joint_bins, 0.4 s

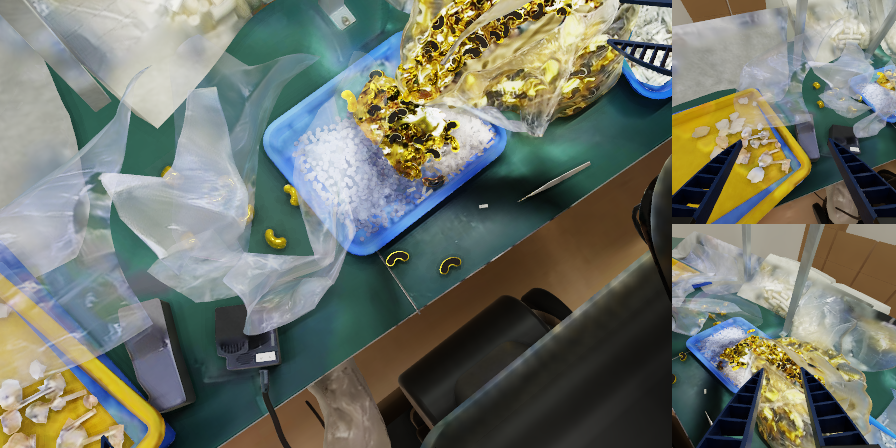R joints 52 -33 -32 -128 61 -48 -3, 241 -321 244, 79 47 -40, 58 -79 21, 43. L joints 32 23 56 -124 -87 -78 -36, 240 415 241, 76 -31 -57, -37 -93 2, 102. Camera 154 144 895, 16 -13 -98, -62 -79 0

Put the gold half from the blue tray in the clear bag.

119 124 134 134 129 123 126 105 128 128 128 128 128 128 128 255
